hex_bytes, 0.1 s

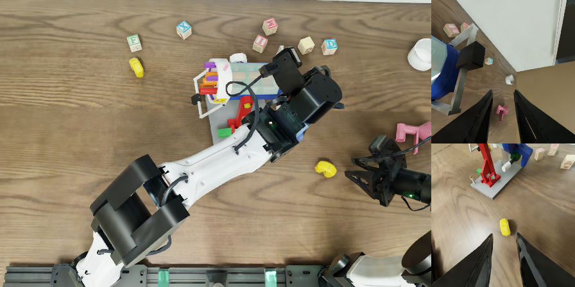R 335 760 198, -65 64 42, 64 16 75, 35. L 234 647 366, 47 40 79, 54 -84 11, 35. Camera 856, 3 95 32, 100 -4 0

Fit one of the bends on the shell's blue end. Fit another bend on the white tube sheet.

7C18198327F27FA7F1A3B90F77085788582D90AA40
